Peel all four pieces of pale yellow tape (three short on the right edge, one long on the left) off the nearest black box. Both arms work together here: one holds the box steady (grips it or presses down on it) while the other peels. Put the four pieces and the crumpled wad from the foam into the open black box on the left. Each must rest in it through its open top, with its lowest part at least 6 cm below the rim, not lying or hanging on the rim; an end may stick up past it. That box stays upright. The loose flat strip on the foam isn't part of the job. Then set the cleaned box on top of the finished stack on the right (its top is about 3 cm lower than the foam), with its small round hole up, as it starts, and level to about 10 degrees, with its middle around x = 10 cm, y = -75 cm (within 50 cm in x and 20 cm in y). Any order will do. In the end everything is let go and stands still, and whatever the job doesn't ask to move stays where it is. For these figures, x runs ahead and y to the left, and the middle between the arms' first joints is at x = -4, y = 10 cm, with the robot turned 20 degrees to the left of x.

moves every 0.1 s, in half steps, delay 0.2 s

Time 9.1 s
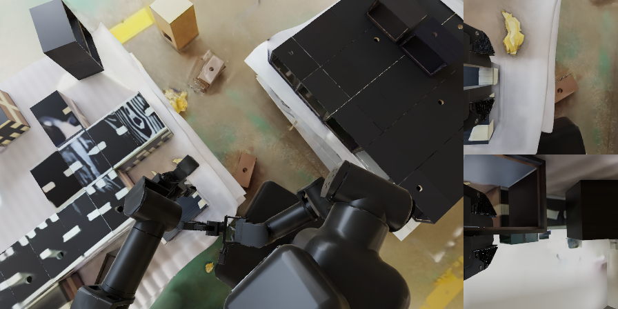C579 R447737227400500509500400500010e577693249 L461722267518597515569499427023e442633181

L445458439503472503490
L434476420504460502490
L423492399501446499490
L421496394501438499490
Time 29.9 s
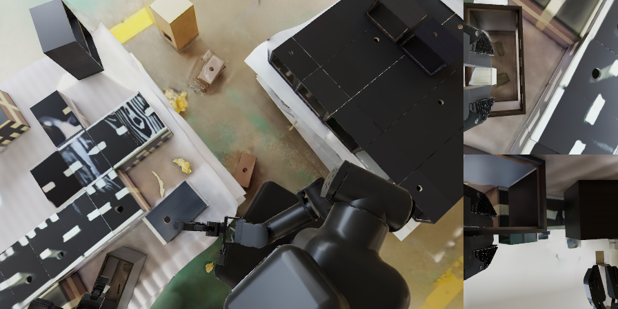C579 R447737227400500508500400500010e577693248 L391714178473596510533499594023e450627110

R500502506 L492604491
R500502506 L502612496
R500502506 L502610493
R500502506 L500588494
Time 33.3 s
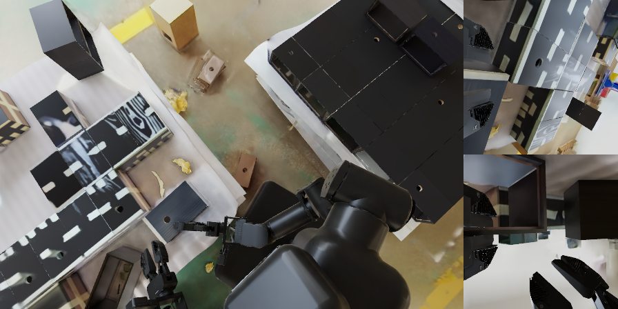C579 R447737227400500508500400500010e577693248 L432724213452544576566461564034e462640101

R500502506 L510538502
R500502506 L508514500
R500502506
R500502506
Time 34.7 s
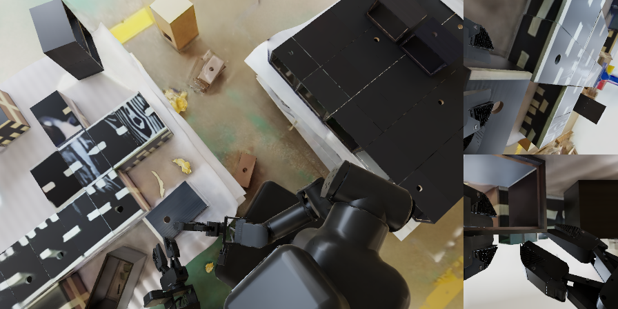C579 R447737227400500508500400500010e577693248 L435734213453543577566460563034e461649107

R500502506 L500508500
R500502506 L500502500500500500466
R500502506 L500502500500500500466
R500502506 L500500500500500500474
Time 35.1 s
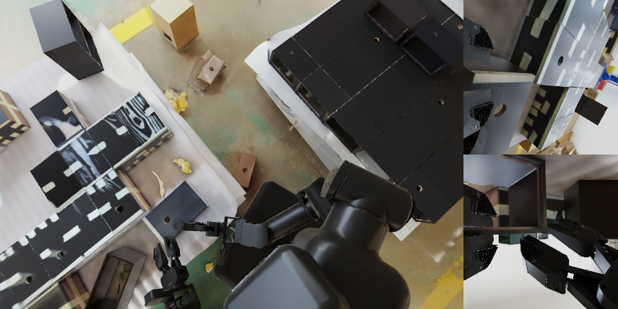C579 R447737227400500508500400500010e577693248 L436736213453543577566460563027e461650107

R501502504 L499504499499500499484
R501502504 L499504499499500499484
R501502504 L500504500499500499484
R500502506 L499504499
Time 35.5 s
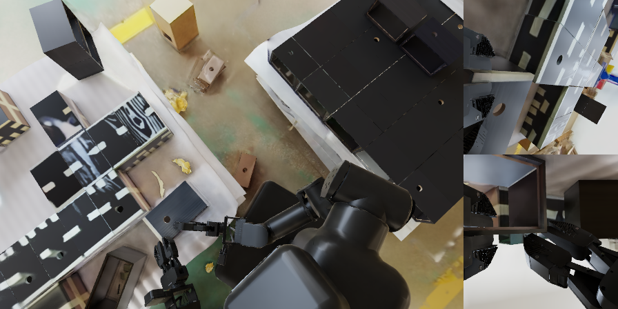C579 R447737227400500508500400500010e577693248 L436735214453542577566459563017e461650107

R501500504 L499504499
R500500503 L499504499
R500502503 L499504499
R501502504 L499504499
L499504499
L499504499
L499504499
L496500496
L493496493
L489484488
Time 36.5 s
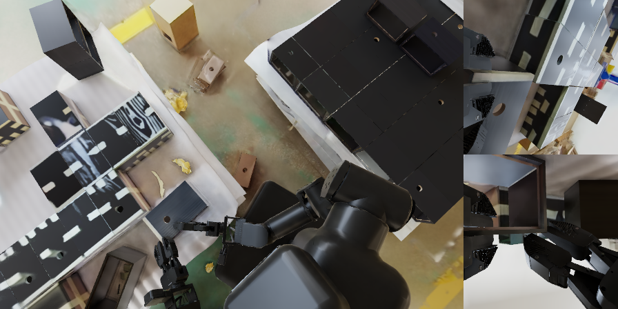C579 R447737227400500508500400500010e577693248 L436735214453543577566459563017e461649107

L487474485
R500500503 L477444480
R500500503 L469414480
R500502503 L459416475501496501490
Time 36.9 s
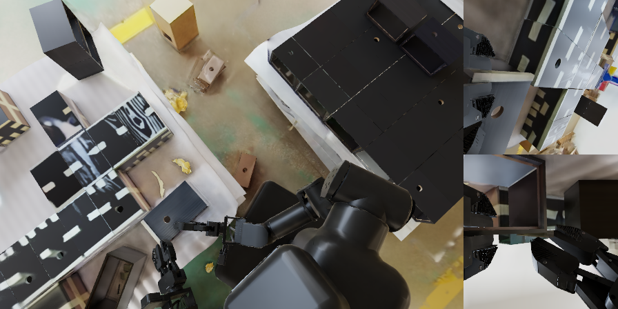C579 R447737227400500508500400500010e577693248 L434731210454545577566459563017e462644103

R500502503 L460434477500492500490
R500500503 L462454475495472494490
R500500503 L460460474491454487490
R500502503 L469466480490448482490
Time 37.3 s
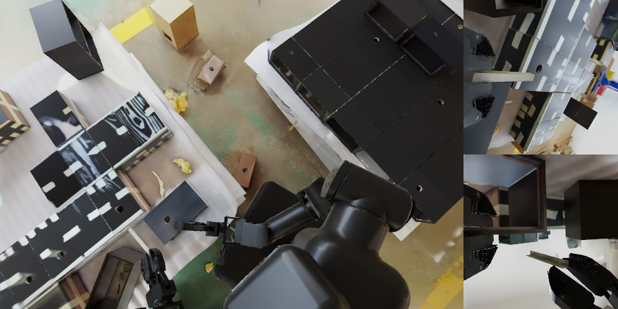C579 R447737227400500508500400500010e577693248 L426719203447548570558460571017e464635097

R500502503 L466470480488444481490
R500500503 L468472486490444480490
R500500503 L468472488490444482490
R500502503 L467472487490444482490
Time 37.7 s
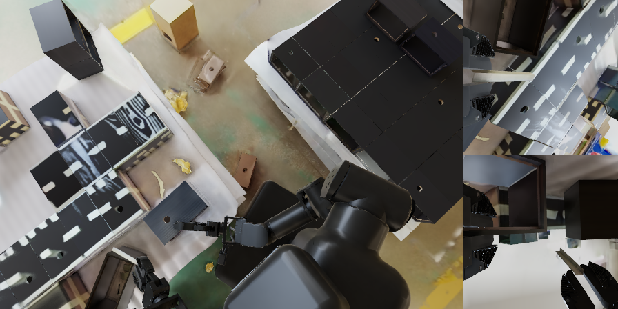C579 R447737227400500508500400500010e577693248 L420716196433564538517464592017e461636100

R500502503 L468474488491444481490
R500500503 L464474487490444482490
R500500503 L461476487490444482490
R500502503 L457482485489446485490
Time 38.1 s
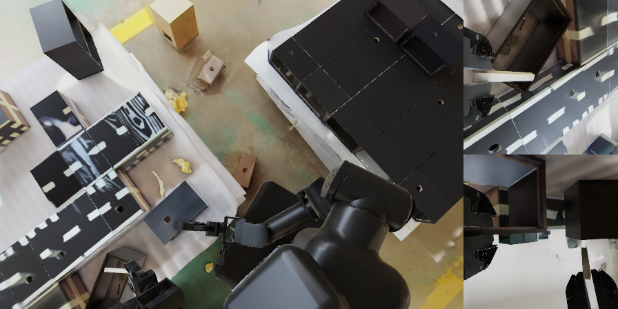C579 R447737227400500508500400500010e577693248 L414713190435576501473476593017e452639113

R500502503 L449484470484444485490e401368653
R500500503 L432492454490456480490e448396568
R500500503 L420496453503472479490e497440479
R500502503 L440530463519480461490
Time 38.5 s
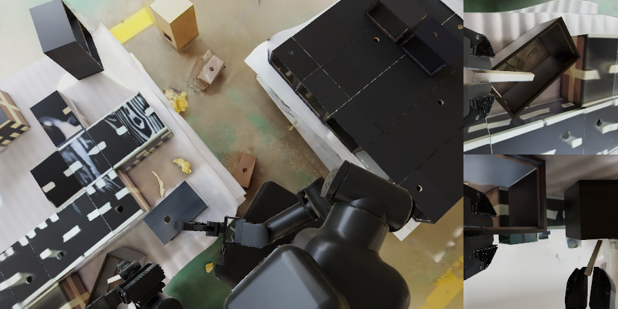C579 R447737227400500508500400500010e577693248 L408714187451584479443487581017e442631127

R500502503 L450552475530484449490
R500500503 L450556477531484451490
R500500503 L452556476529484455490
R500502503 L460546479520488469490
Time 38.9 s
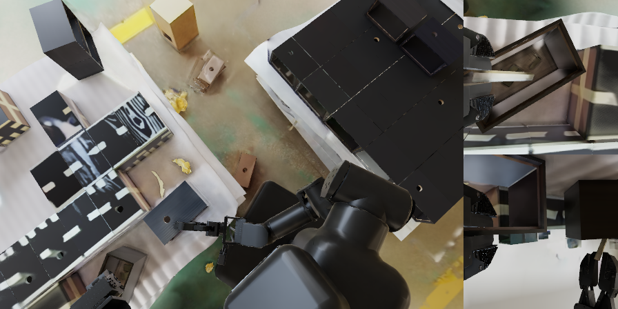C579 R447737227400500508500400500010e577693248 L399724181484598490432496573017e444627120

R500502503 L466536483511492482490e501534507
R500500503 L485520498506498492514e504532504
R500500503 L494508500503498497510
R500502503 L499500501501500501508
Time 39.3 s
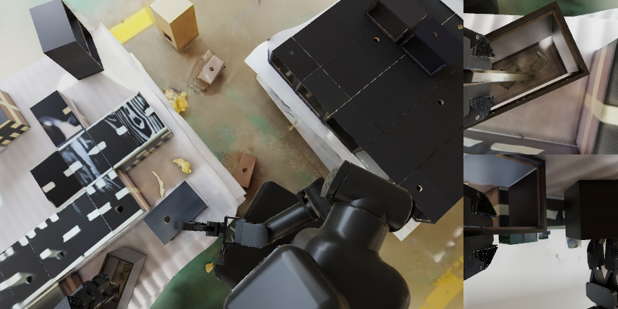C579 R447737227400500508500400500010e577693248 L393732178500600500428501569017e444630120

R500502503 L496498501
R500500503
R500500503 L496498501
R500502503
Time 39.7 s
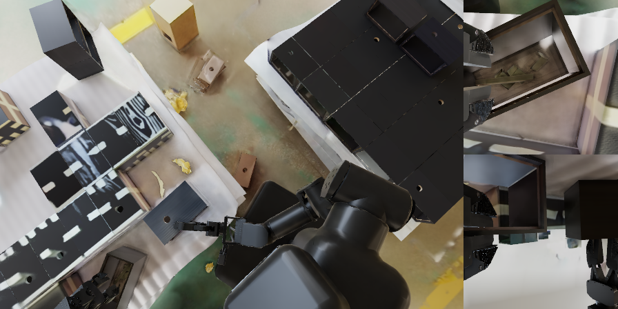C579 R447737227400500508500400500010e577693248 L393732178500600500428500569025e445631120

R500502503
R500500503
R500500503
R501474504 L501472501
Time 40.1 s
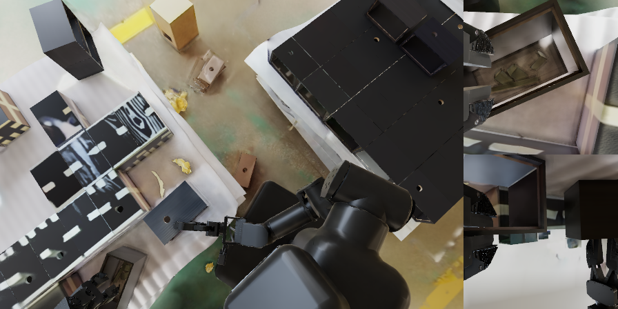C579 R447737227400500508500400500010e578692249 L393732178500600500428500569025e445631119

R504448504 L501446501
R511412506 L505428517501500501540
R514380504500498508491 L513424529501502501540e506494486
R536392532499498511491e552484567 L530444554502514509534e508504491
R561424559500498508490e562476581 L540468569503524516516
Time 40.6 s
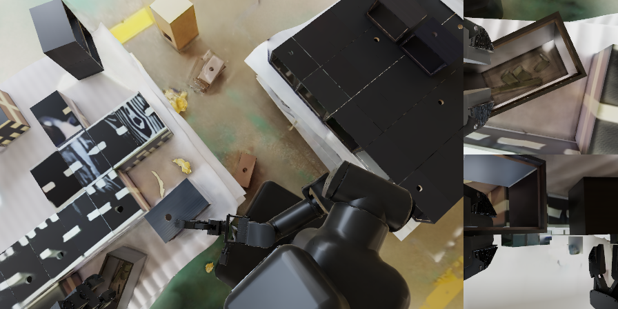C579 R450727229400503509497400500010e585691255 L395720181500600499428501569050e446629117

R576456588501502504491 L558492577503532516506
R577460595500506506491 L555502580505532517500
R575468608501516507490 L559510578503534519500
R572472613501524507491 L559510578502538520500
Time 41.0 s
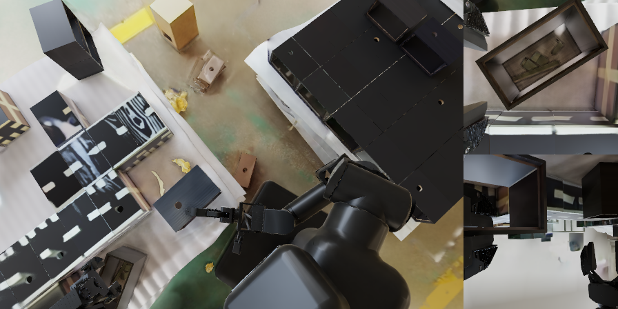C579 R466720246401503510497400501010e598685268 L403716195487599504443490582066e446630118

R569476613501528507491 L559508578503540521500
R570478614503532506491 L559508578503540521500
R573480612503532506491 L561510577502542523500
R579480609503532506491 L561512580503544524500
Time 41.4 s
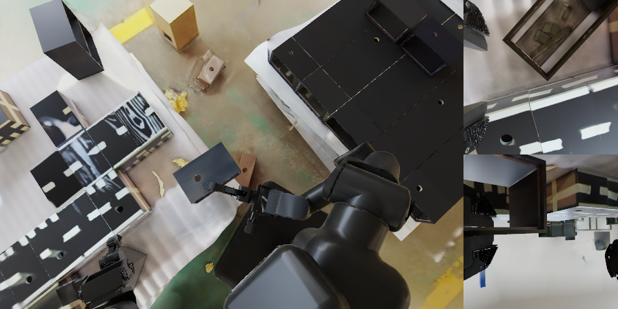C579 R481719270405502530498400501010e609677274 L413716212473596512469480593066e444633123

R582480606504526504490 L561512577503546524500
R585480604504522504490 L561512577503546524500
R589482600504522504491 L561514577503546527500
R591482596504522504491 L561516577503548527500
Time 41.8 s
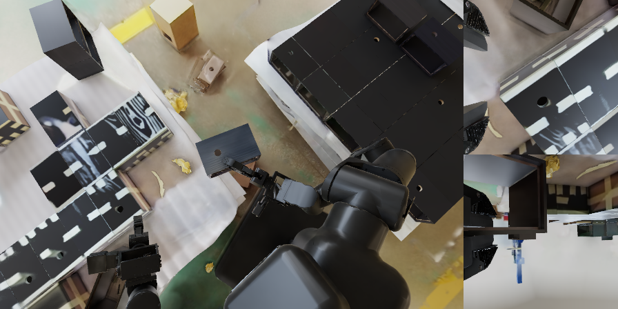C579 R499720292412503548498400501010e618669275 L424717228461589525504475597066e442637131

R597484590504526504491 L561524574501548526500
R599482589504530504490 L556528571503548527500e499530544
R603484582504534504491 L557536570503548527500e503534545
R605484581504536504491e532478458 L557544567503546527500
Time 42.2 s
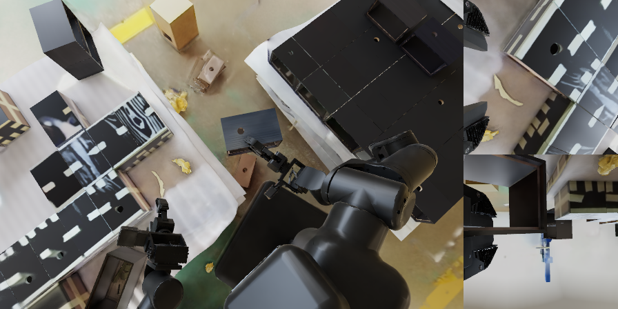C579 R520720311424503565498400502010e626661275 L435720245455578543542476588066e440641140

R607486581504538504491 L556554568503546527500
R610488581505538503490 L554562567500546527500
R610488581507538502491 L552570561500542524500
R609488580507536502491 L551574559502540523500
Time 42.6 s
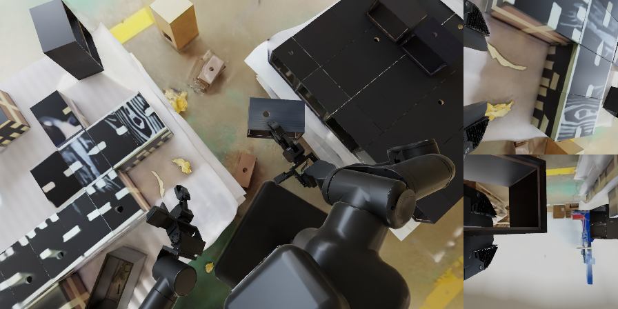C579 R544721327444503583499400503010e632656268 L445729260457568560572486568066e442648151

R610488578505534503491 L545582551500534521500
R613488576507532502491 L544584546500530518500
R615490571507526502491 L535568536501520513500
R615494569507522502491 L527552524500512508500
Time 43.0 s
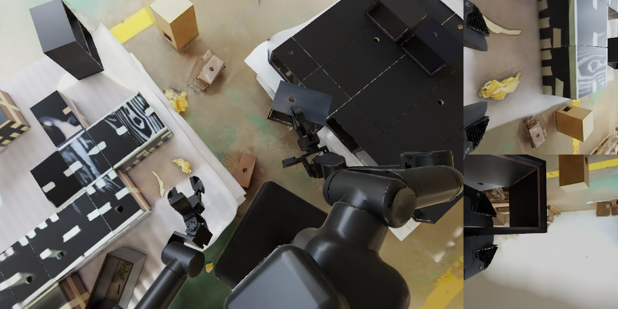C579 R568722342467503594499400503010e634654262 L454743272464560572588497547066e445655162

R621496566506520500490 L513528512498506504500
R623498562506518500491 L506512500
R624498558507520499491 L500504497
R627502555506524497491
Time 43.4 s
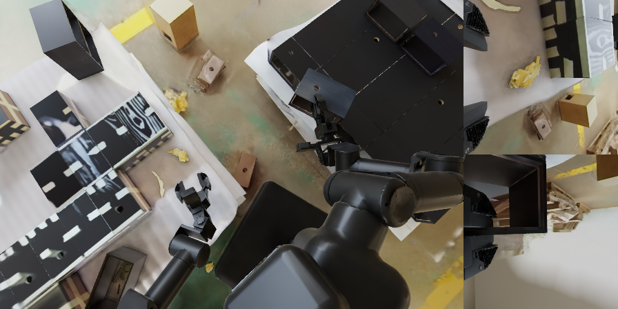C579 R593725355482502598501400502010e636652260 L458749275466559573591500542066e449660168

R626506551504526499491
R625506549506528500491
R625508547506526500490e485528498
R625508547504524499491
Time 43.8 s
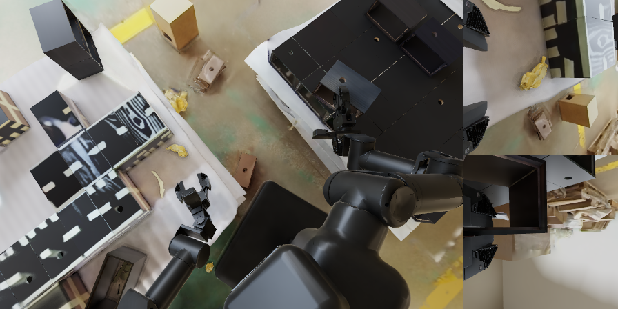C579 R620728364501502600500400502010e635653259 L458750275466559573591500542066e449660168

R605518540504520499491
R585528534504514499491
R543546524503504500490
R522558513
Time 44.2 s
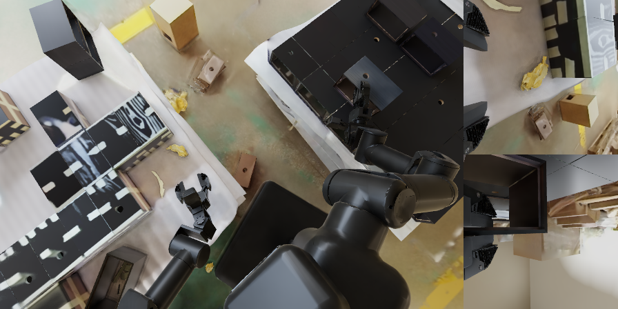C579 R642733372516501599500400501010e631660262 L458750275466559573591500542066e449660168

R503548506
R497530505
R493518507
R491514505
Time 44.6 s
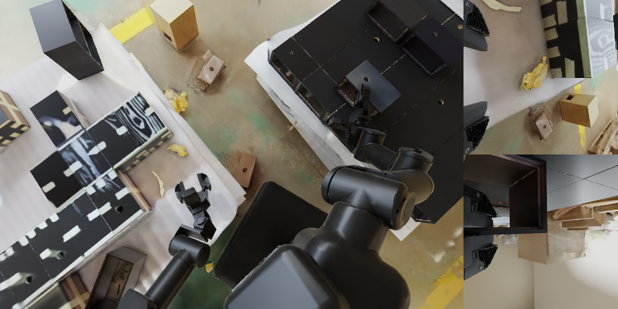C579 R646744373517501599500400501010e623668266 L458750275466559573591500542066e449659168

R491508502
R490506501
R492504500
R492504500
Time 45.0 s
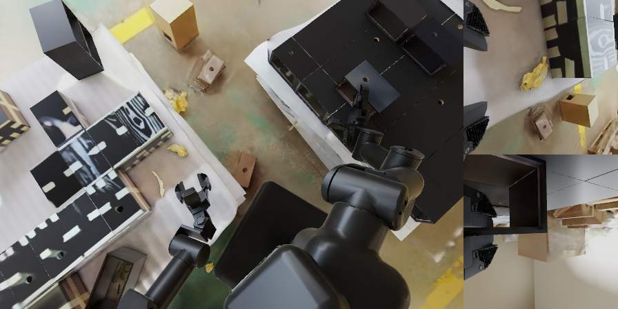C579 R646745374517499599500400500010e620671268 L458750275466559573591500542066e449659168

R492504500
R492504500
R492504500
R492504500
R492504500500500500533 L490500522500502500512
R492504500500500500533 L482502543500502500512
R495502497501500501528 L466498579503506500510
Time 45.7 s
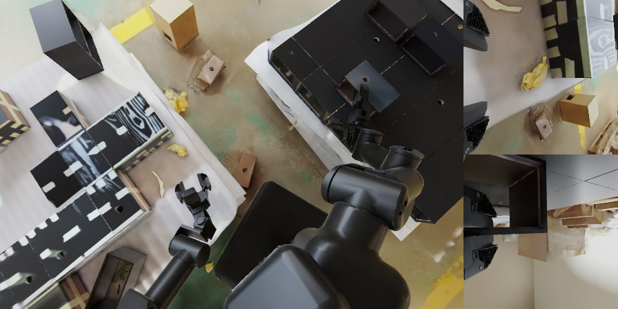C579 R646745374516500599499400500013e620671268 L457751276467560573591500541068e450660170

R503496497500500500512 L461502600503508500505
R499498469 L457506595501506501500
R496496445 L466512582
R492496413 L472526565e551532545
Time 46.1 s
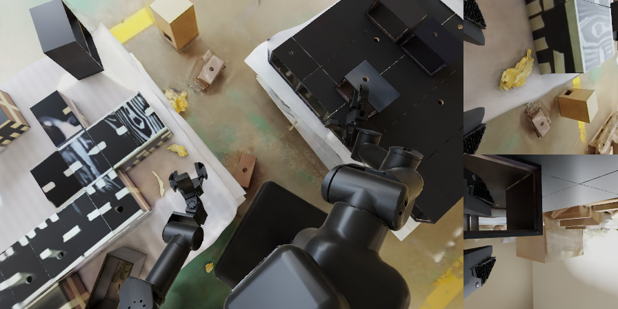C579 R644745372515500599500400500041e621670265 L450752293470559575593500537078e454661179

R487488402 L481538557e564540545
R487464404 L485540543
R490436417 L488532538
R495430443 L493516519500500500460
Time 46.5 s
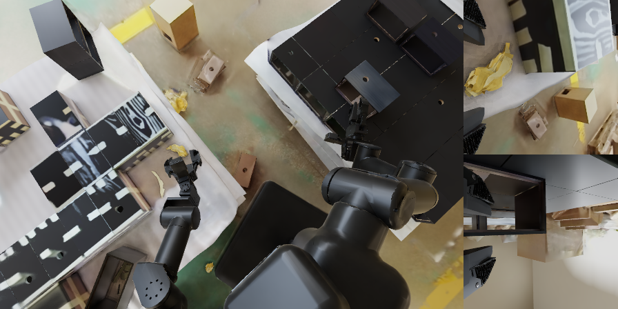C579 R641744353516501599500400501041e628664254 L446758305471559575593500536078e464666188

R495442459 L490516498500494494460e530528492
R497466481 L492510494500496497460
R502486496 L500500500501498499460
R504494502 L501502499499498499472
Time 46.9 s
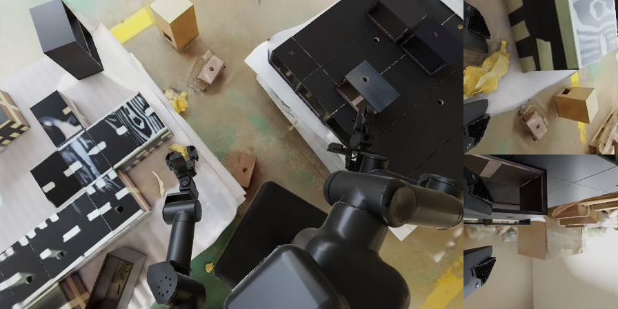C579 R639734344515501599500400501041e634655246 L444760307471559575593500536045e471671190

R504494502 L503504497499500499480
R504494502 L503504497500500500480
R504494502 L501502499500500500480
R504496502
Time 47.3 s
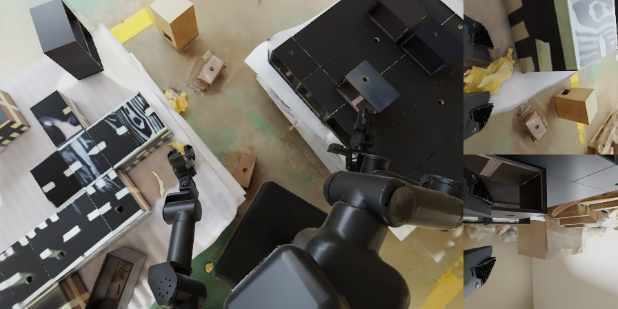C579 R639733344515501599500400501041e635654245 L445760308471559575593500536038e471671190

hold
hold
hold
hold
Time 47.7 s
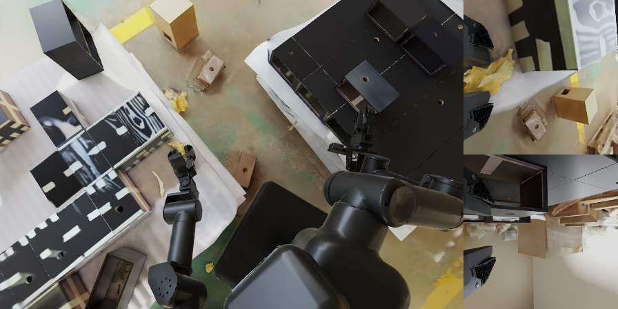C579 R640733344516500599500400500041e635654245 L445760308471559575593500536037e469671188

L503476495499498499490
L505450493496496496490
L501412489496492493490
L496386487496490493490
L485386462493488490490
L474394440492484485490
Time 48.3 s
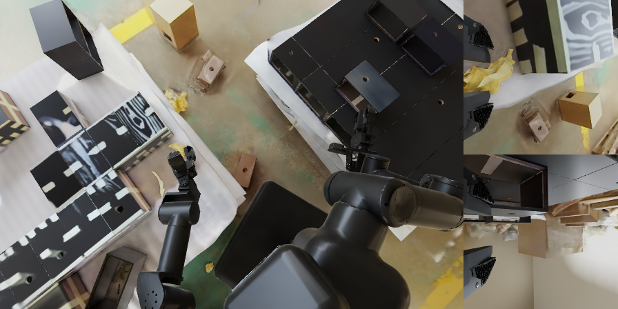C579 R640733344516500599500400500041e635654245 L446748303469565570591498542037e461667181

L452416411489480485490
L446432395488480484490
L440444385487480482490
L438446386487478482490
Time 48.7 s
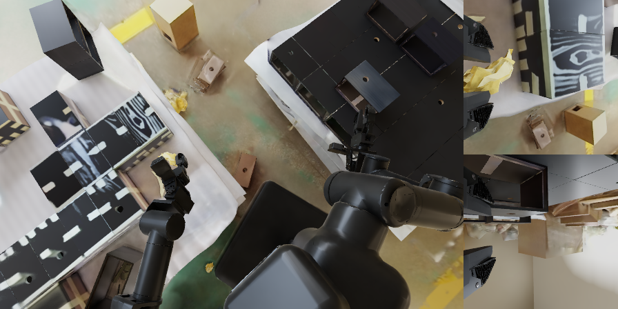C579 R640733344516500599500400500041e635654245 L439732285469575559584493553037e450660167

L437446385485476484490
L440448385485476484490
L437448385485476484490
L437450385484476482490
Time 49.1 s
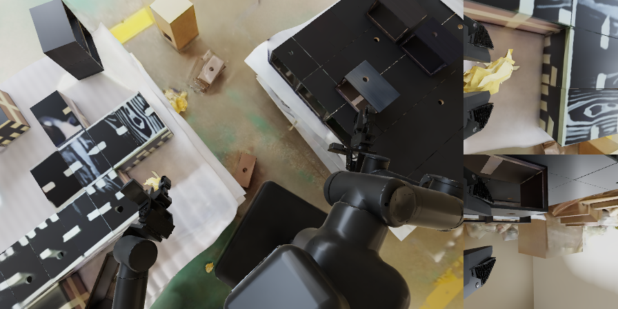C579 R640733344516500599500400500041e635654245 L428724259472585544573489567037e444653150

L437448385484474482490
L436448383484474482490
L436454380484476482490
L437458379485476484490
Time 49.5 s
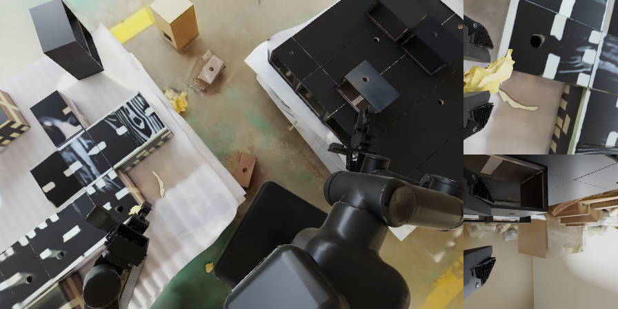C579 R640733344516500599500400500041e635654245 L418716234479594528559490580037e442644137

L439464378485476484490
L439468375484476485490
L439474375485478486490
L443480374487480485490
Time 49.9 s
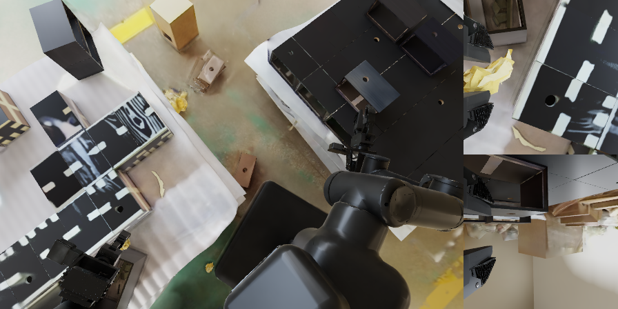C579 R640733344516500599500400500041e635654245 L407709209488598513544493589037e442636128

L445488369488480487490
L445492369488480489490
L455520390489486491490
L464542412493488493490e495494507
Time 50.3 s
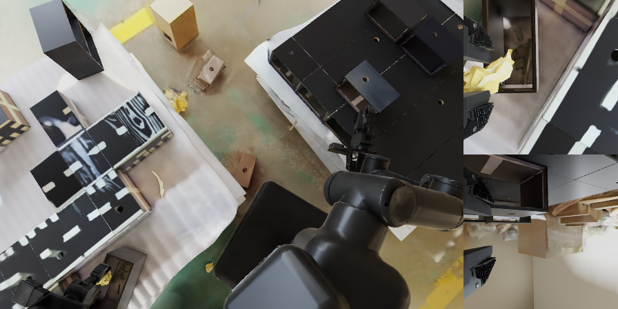C579 R640733344516500599500400500041e635654245 L396707182497600503532498595036e443631123

L480572448496494496490e497506511
L486584472
L499594496
L500598497
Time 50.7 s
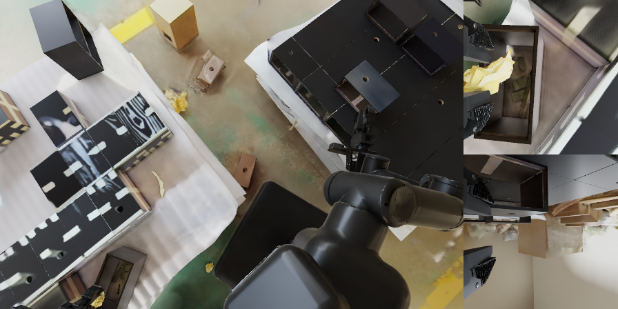C579 R640733344516500599500400500041e635654245 L391719170500600500528500596036e443632125

L500598503
L500596503
L501580501
L501564499
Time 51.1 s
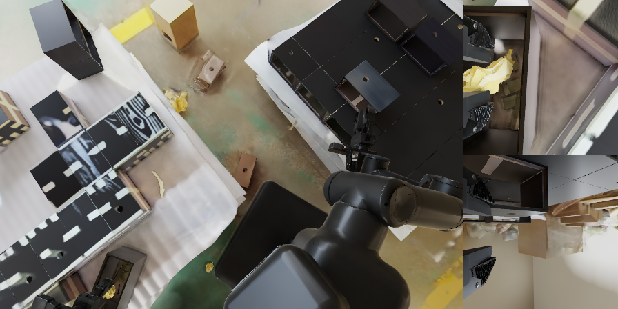C579 R640733344516500599500400500041e635654245 L391739170501600500528500596036e442638130

L497532500500500500515
L499510501500500500515
L496500504500498503513
L496498504500500503506
